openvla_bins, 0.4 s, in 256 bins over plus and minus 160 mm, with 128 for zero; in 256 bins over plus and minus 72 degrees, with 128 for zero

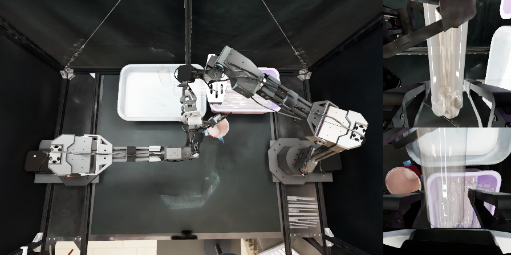R 77 -135 645, -1 11 99, 2 -99 11, 58. L -20 -133 629, -5 -98 18, -4 18 98, 50. Camera 857, 3 -18 -98

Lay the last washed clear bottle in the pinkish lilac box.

128 128 128 128 128 128 224 128 128 128 128 128 128 95
